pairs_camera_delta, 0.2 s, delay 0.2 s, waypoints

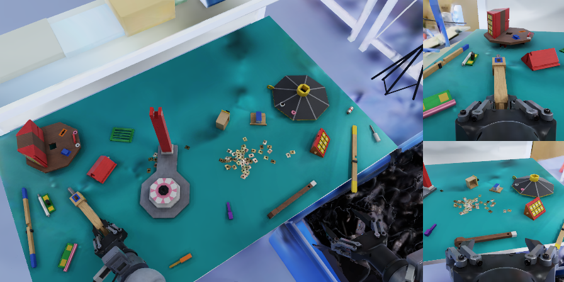R 320 193 753, -30 -40 86, 92 -35 16, 90. L -337 242 882, -63 -35 69, 70 -63 32, 22. Camera 906, 0 -45 -89

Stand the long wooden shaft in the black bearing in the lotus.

L: position x=+0 y=-6 z=-10 rotation rx=+0.1 ry=+0.2 rz=+0.3 grip=-22
